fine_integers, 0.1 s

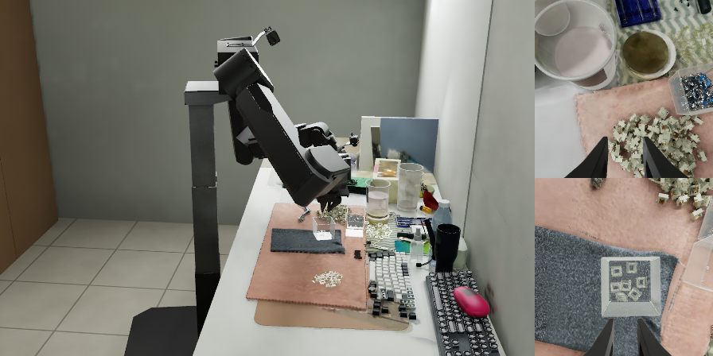R 361 -142 119, -5 42 -91, 100 8 -2, 16. L 468 82 140, 53 -24 -82, -41 -91 0, 24. Base. Camera 62 -1755 810, 7 94 -34, 100 -8 0
36148,-14238,11878,-18928,-20384,-3905,1627,46773,8234,14005,28146,-6015,8925,2423,0,0,0

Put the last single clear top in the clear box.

36189,-14258,12052,-18913,-20403,-3945,1692,46749,8222,13979,28148,-6014,8918,2474,0,0,7
